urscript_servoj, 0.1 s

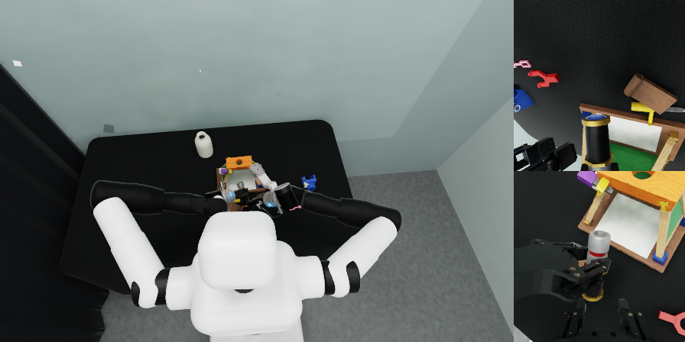R joints 60 49 -75 -125 118 39 -54, 366 -35 146, 36 41 -84, 55 -82 -17, 42. L joints -95 32 120 -120 39 21 -47, 411 11 138, 53 -34 -78, 5 93 -37, 28. Camera -132 -21 1238, 50 -3 -87, -6 -100 0
servoj([1.0545, 0.8597, -1.3161, -2.1743, 2.0630, 0.6844, -0.9390]) # right
rq_move(108) # right
servoj([-1.6613, 0.5653, 2.0924, -2.0910, 0.6891, 0.3605, -0.8175]) # left
rq_move(157) # left

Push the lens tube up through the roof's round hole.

servoj([1.0518, 0.8247, -1.3122, -2.1711, 2.1456, 0.6224, -1.0185]) # right
rq_move(106) # right
rq_move(255) # left
